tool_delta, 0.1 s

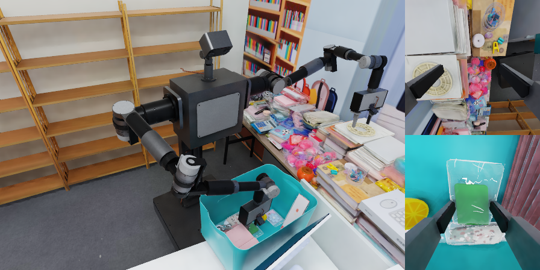R 223 973 683, -4 100 -3, -81 -5 -58, 47. L 768 618 1005, 3 100 -9, -95 0 -33, 82. Base. Camera 997, 0 56 83, 100 0 0

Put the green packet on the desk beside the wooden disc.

R499501478500500500455 L500500500500500500501 B500500500
